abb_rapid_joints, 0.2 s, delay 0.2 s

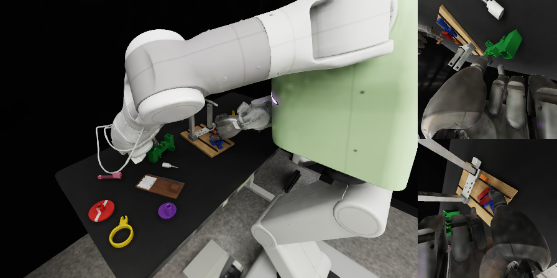R joints 28 -17 23 96 117 33 21, 377 15 87, 76 -42 -50, -48 -88 1, 55, tips -53 -65 200, -50 -131 201, -24 -79 96, -4 -83 91, 16 -88 80. L joints 84 -50 -29 62 -64 -14 18, 520 276 99, 6 -50 -87, 99 13 0, 21, tips -42 79 195, -42 107 195, -25 76 99, -5 79 94, 14 82 85. Camera -67 610 564, 53 -62 -57, -76 -65 0
T_ROB_R: MoveAbsJ [27.5,-17.0,23.3,96.1,117.3,32.8,21.2], vmax, fine, tool0;
T_ROB_R: g_MoveTo 54.8;
T_ROB_R: Set_thumb [-52.7,-64.9,199.8];
T_ROB_R: Set_index [-50.4,-131.1,200.7];
T_ROB_R: Set_middle [-23.9,-78.6,96.1];
T_ROB_R: Set_ring [-4.3,-82.7,90.8];
T_ROB_R: Set_little [16.3,-88.3,79.6];
T_ROB_L: MoveAbsJ [84.5,-50.1,-28.5,62.5,-63.7,-13.9,17.8], vmax, fine, tool0;
T_ROB_L: g_MoveTo 20.7;
T_ROB_L: Set_thumb [-42.4,79.2,195.2];
T_ROB_L: Set_index [-42.0,107.1,194.7];
T_ROB_L: Set_middle [-24.8,76.3,99.4];
T_ROB_L: Set_ring [-4.7,78.7,94.2];
T_ROB_L: Set_little [14.1,82.2,84.5];

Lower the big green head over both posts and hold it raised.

T_ROB_R: g_MoveTo 57.8;
T_ROB_R: Set_thumb [-52.6,-65.0,199.8];
T_ROB_R: Set_index [-50.3,-130.8,200.7];
T_ROB_L: MoveAbsJ [82.8,-50.7,-27.5,60.1,-62.1,-14.1,17.9], vmax, fine, tool0;
T_ROB_L: g_MoveTo 23.0;
T_ROB_L: Set_thumb [-42.3,79.4,195.1];
T_ROB_L: Set_index [-41.8,106.6,194.5];
T_ROB_L: Set_ring [-4.8,78.8,94.1];
